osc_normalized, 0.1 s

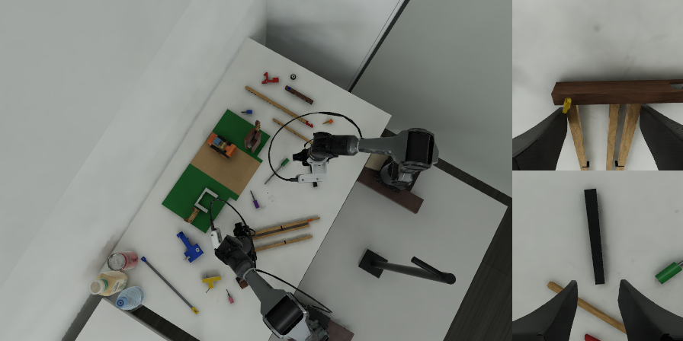R 260 -198 71, 0 -1 -100, 83 56 -1, 36. L 304 149 23, -18 -19 -96, 69 -73 1, 65. Camera 291 131 1440, 8 -14 -99, -86 -50 0

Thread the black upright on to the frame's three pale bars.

[-0.003, 0.001, -0.018, -0.004, -0.002, 0.028, 0.19, 0.000, 0.000, 0.000, 0.000, 0.000, 0.000, 0.43]
